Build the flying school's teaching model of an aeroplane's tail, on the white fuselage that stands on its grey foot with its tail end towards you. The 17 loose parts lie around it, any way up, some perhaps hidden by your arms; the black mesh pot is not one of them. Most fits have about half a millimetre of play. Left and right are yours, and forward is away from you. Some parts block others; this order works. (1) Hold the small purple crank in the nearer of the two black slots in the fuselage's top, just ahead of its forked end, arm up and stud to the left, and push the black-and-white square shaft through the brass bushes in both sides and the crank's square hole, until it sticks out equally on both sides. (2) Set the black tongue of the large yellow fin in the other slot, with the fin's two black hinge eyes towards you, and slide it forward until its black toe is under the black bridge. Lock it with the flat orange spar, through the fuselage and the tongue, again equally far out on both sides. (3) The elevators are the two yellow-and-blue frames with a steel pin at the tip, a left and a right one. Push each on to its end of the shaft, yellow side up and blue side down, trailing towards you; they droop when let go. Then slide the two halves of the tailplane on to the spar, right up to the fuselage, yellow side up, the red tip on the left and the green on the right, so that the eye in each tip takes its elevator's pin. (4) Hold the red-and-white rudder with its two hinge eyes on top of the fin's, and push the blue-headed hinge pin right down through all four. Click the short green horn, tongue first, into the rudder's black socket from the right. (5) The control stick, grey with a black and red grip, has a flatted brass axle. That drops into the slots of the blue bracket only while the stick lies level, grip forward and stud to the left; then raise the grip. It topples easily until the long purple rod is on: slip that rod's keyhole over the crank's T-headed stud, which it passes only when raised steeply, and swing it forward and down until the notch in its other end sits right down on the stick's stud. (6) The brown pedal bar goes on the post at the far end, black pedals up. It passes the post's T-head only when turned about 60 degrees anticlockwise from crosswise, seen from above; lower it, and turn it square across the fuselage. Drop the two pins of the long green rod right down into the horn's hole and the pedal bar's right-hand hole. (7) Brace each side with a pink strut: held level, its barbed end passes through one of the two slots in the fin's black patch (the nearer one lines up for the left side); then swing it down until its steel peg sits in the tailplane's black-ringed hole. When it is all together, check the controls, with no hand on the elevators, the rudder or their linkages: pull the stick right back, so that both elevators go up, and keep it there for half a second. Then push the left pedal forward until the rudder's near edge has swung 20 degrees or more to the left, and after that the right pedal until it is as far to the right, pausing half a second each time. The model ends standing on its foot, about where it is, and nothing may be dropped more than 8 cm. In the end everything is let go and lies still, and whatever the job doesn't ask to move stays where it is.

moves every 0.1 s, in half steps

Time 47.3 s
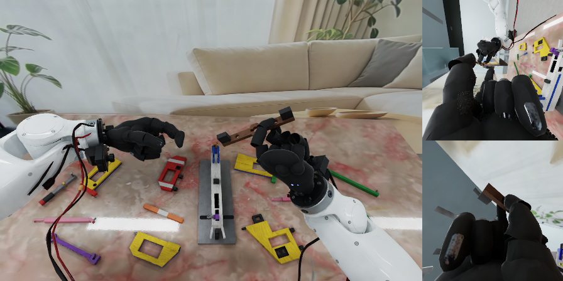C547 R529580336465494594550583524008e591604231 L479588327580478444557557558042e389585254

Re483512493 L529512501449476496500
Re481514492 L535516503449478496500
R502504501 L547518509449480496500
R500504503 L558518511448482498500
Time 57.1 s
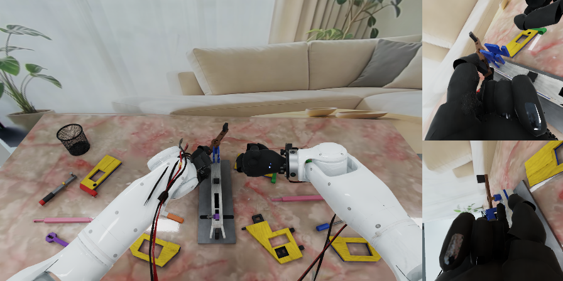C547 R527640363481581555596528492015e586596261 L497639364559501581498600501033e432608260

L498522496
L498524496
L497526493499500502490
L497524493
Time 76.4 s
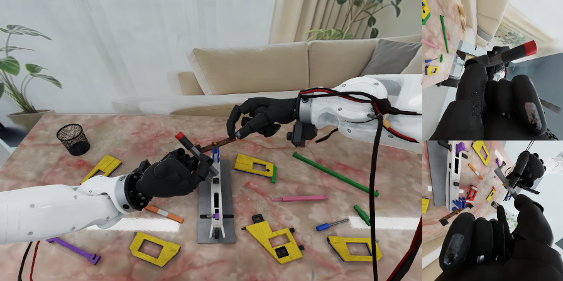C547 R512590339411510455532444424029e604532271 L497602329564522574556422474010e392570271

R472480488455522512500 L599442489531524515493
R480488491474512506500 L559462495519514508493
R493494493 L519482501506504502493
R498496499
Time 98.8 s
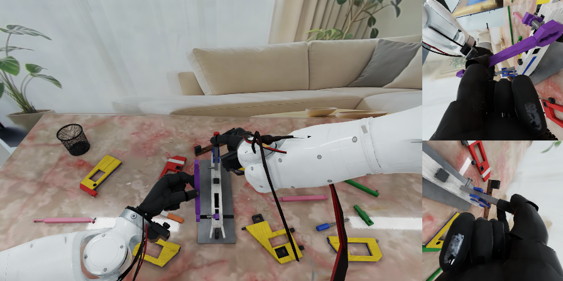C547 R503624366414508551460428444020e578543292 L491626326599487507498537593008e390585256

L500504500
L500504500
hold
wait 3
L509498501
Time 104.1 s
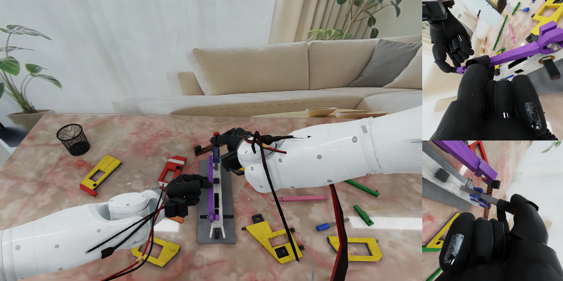C547 R503624366414508551460428444021e578543292 L499638338596484524505590544008e397588263

L499512512481500499496
L498510510486500500496
L500512507481500499496
L499510509483500500496
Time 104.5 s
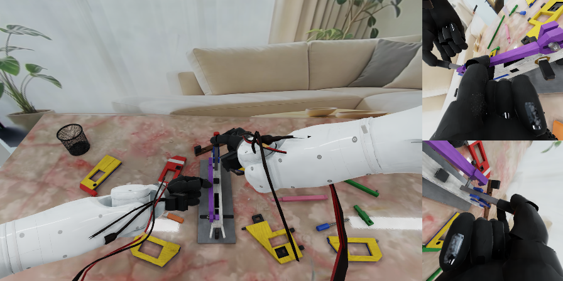C547 R503624366414508551460428444021e578543292 L499642340596487526505595531008e399587265

L499510509484500501496
L500510507483500500496
L499512509484500498496
L500506507490500500496
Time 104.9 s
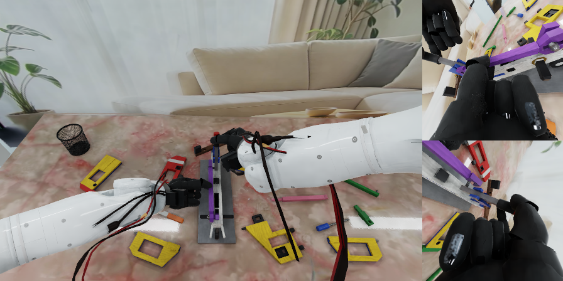C547 R503624366414508551460428444021e578543292 L499644340596490527505598519008e400587266

L498502506
L499498504
hold
hold
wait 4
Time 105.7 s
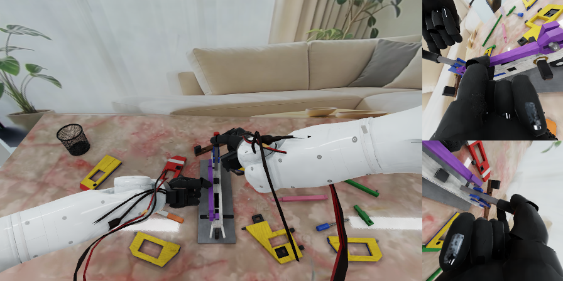C547 R503624366414508551460428444021e577543292 L499644341596490527505598518008e400587267

R499504504493500500500 L500506500492502497496
R500508507488500499500 L500512500486504495496
R500502507493500500500 L499508504492502497496
R504492512 L499508504491500499496
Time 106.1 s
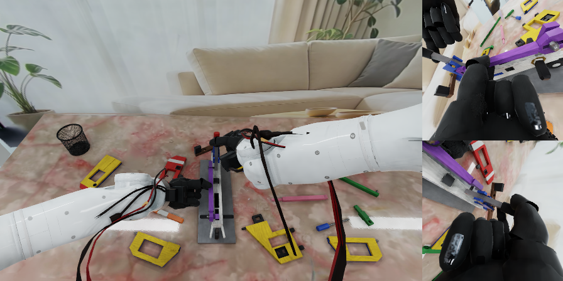C547 R502626365414511550460424448021e577543292 L499646341596490526507599511008e401587268

R505492511 L499510502488500499496
R505492511 L498510503487500501496
R505492511 L499512502486500500496
R505492511 L500510500492500501496
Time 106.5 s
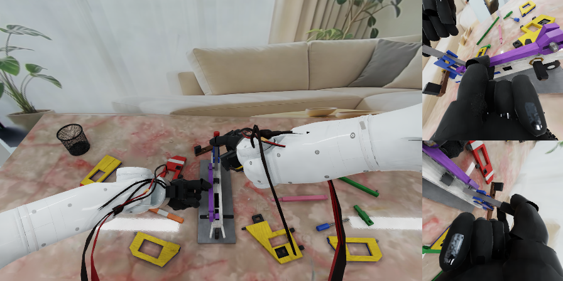C547 R502626366414511550460424448021e577543292 L499648341596492527507600502008e403587269

R504494508 L499504502
R503494507
R502496504
R500496503
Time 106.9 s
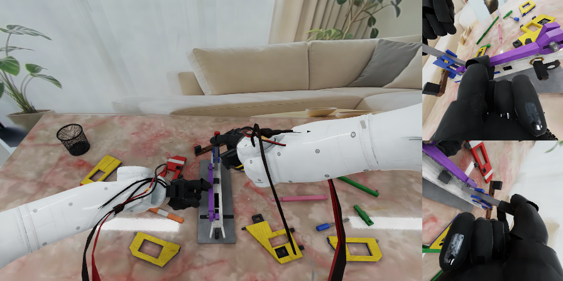C547 R503625366414510550460425448021e577543292 L499648341596493527507600502008e403587269

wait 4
L500502497500500500514
L500504497500500500506
L501504496500500500510
L501506496498500499508
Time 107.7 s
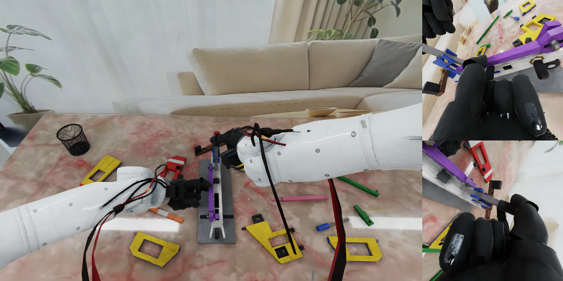C547 R503625367414510550460425448021e577543292 L499648342596493527507600502015e402587269

R500502497 L482506490
L466506486
R498504496 L455506483
R498504496 L457504482
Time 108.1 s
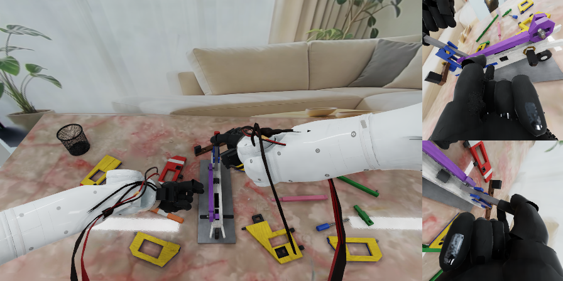C547 R503625367414510551460425448021e578543292 L492649340596493527507600502016e399586267

R511502488 L475502487
R523500482 L493502493
R527500482 L505498493
R518502488 L505500493
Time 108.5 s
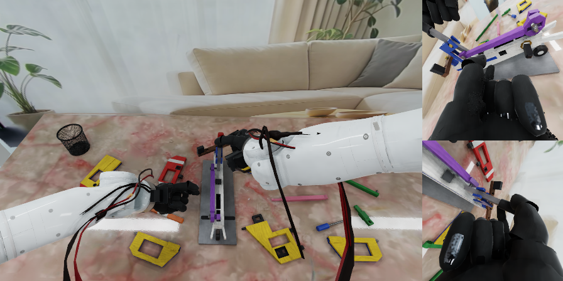C547 R506625364414510551460425448021e581542291 L490649339596493527507600501016e397585265

R515502489 L503500495
R514502488
R515502489
R515502489
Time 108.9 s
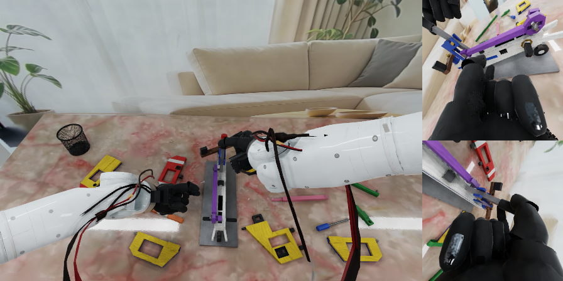C547 R509624363414510551460425448022e583541290 L490649338596493527507600501016e397585265

R515502489
R514502490
R510502492
R506502495
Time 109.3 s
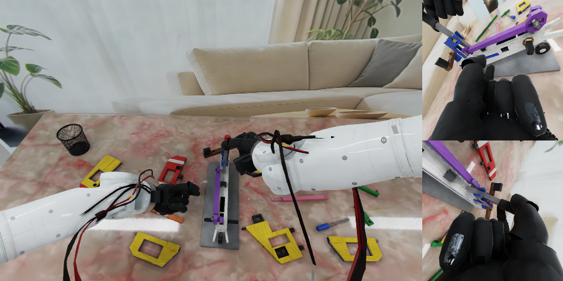C547 R511624362414510551460425448022e584541289 L490649338596493527507600501016e397585265

R502502497
R502502497
R502502497
R502502497
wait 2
R500502497498500499511 L482502495518514510500
R498502496498500499511 L466502489534528521500
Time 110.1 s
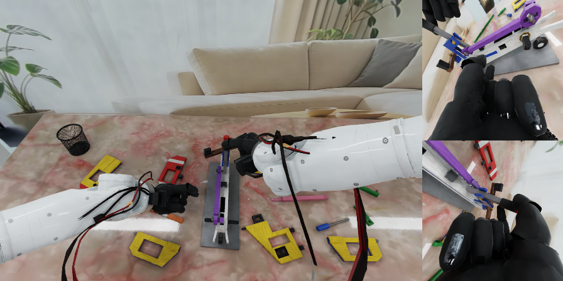C547 R511625361414511551460425448028e585540288 L488650337598496519502599510016e395584265

R496498495500500500513 L458502487537532524500
R495496497500500500509 L462498488537534524500
R495496497502500501512 L459500488537534524506
R495496497502500501509 L459498488537534524506
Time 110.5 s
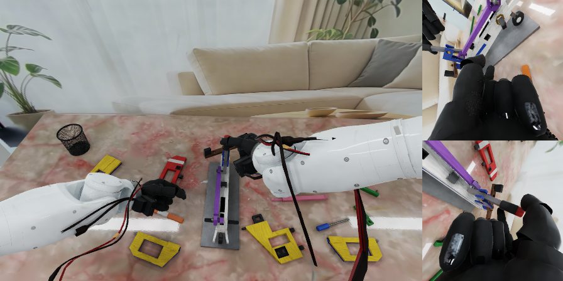C547 R511624360415511551460425448043e585540288 L479651334599512495491592538020e391578264

R515496486 L460500487537532524505
R536494477 L460500487537532524500
R548506473507492490500 L462500485537534524500
R544518472514482483500 L460500487537534524500
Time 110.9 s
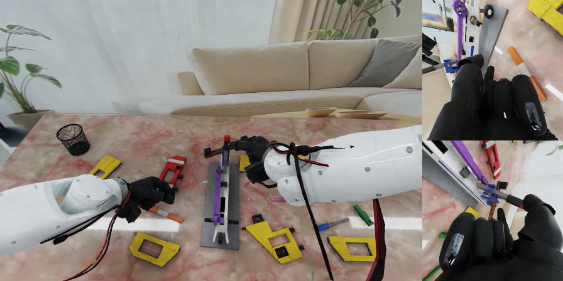C547 R518625355413512547459429443045e589539286 L471651331592533478489575565023e386573262

R531534480521476478500 L460500487537532524500
R517544490524470473500 L460500487537532524500e481486479
R512550494526468470500 L460500487537532524506e482486477
R515552496526470470500 L460500487535532523506
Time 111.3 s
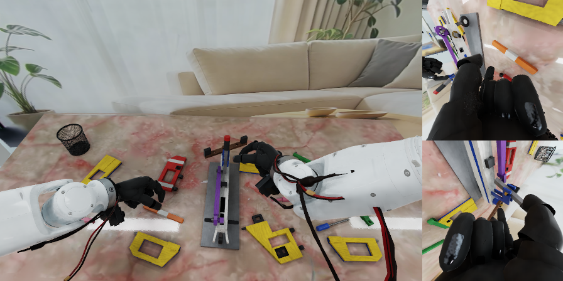C547 R521632353407523530462450422045e588541287 L463652328577556469496552585026e383570258

R515554496526470470500 L459500486537532524505
R512552496527470468500e478532514 L459500488537532524500
R513552495527470468500e479534512 L460500487537532524500
R513554495526470470500 L460500487537532524500
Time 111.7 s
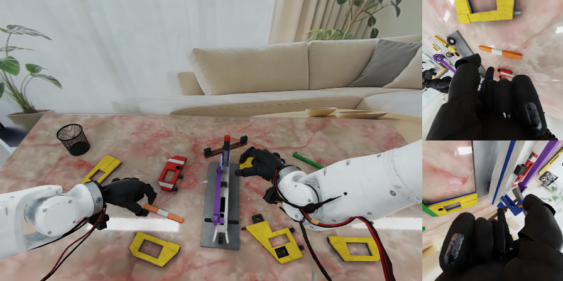C547 R523642352409539515474475407045e583546290 L455652325557577471511527596029e379566254

R513554495526468470500 L460500487537532524500
R512552496526468470500 L460502487537532524500
R504552498524472473500 L459502488537532524506
R496554499522476476500 L458502487537532524506
